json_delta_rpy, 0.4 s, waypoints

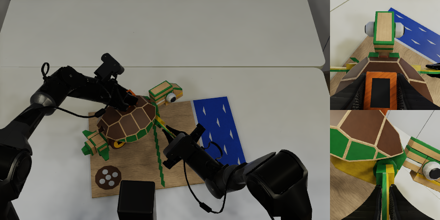R 357 -8 136, 75 64 -18, 64 -64 42, 5. L 413 100 209, 36 -62 -69, -75 -64 18, 28. Camera -239 -34 1082, 58 3 -82, 6 -100 0

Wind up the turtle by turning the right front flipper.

{"right": {"position": {"x": -0.6, "y": 0.8, "z": 2.3}, "rotation": {"roll": -52.6, "pitch": -29.1, "yaw": 25.4}, "grip": 0.00}, "left": {"position": {"x": -0.2, "y": 0.0, "z": -0.2}, "grip": 0.00}}
